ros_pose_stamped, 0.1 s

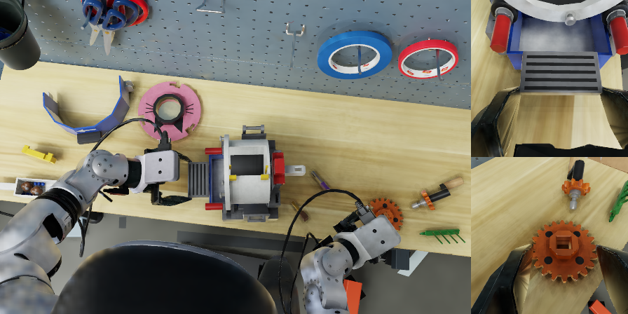R 198 -265 49, 58 -64 -50, -75 -66 -1, 51. L 230 90 45, 12 -75 -65, -99 -16 1, 66. Camera 105 -19 811, 23 3 -97, 14 -99 0
right_pose: {position: {x: 0.1982, y: -0.2645, z: 0.0490}, orientation: {x: 0.789, y: -0.357, z: 0.458, w: 0.201}}
right_gripper: {position: 0.0510}
left_pose: {position: {x: 0.2301, y: 0.0897, z: 0.0447}, orientation: {x: 0.695, y: -0.586, z: 0.315, w: 0.273}}
left_gripper: {position: 0.0656}

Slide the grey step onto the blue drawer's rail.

right_pose: {position: {x: 0.1982, y: -0.2646, z: 0.0490}, orientation: {x: 0.789, y: -0.358, z: 0.457, w: 0.201}}
right_gripper: {position: 0.0524}
left_pose: {position: {x: 0.2317, y: 0.0768, z: 0.0457}, orientation: {x: 0.693, y: -0.589, z: 0.316, w: 0.272}}
left_gripper: {position: 0.0256}
